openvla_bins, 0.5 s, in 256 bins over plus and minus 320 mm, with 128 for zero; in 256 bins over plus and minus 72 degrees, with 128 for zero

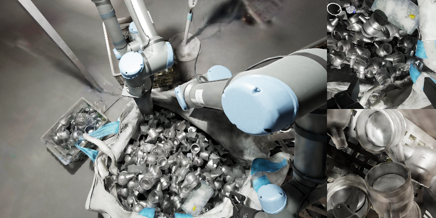R -244 -477 1292, -22 13 97, -68 -73 -6, 87. L 272 443 718, -43 20 88, -15 95 -29, 88. Camera 1542, 0 -28 -96

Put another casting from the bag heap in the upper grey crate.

129 116 89 118 135 126 255 128 128 128 128 128 128 254
